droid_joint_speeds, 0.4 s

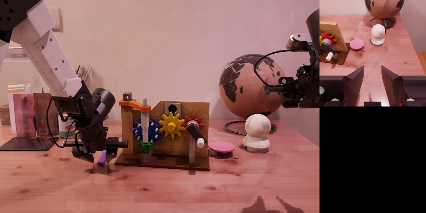R joints 11 33 35 -35 9 5, 245 -284 214, 82 1 -57, 1 -100 0, 31. L joints -24 112 56 0 -14 -19, 414 162 13, 57 -1 -82, 2 100 0, 41. Camera -338 -16 350, 97 1 -23, 2 -100 0

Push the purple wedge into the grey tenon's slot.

[0.00, 0.00, 0.00, 0.00, 0.00, 0.00, 0.64, 0.00, 0.00, 0.00, 0.02, 0.01, 0.00, 1.00]
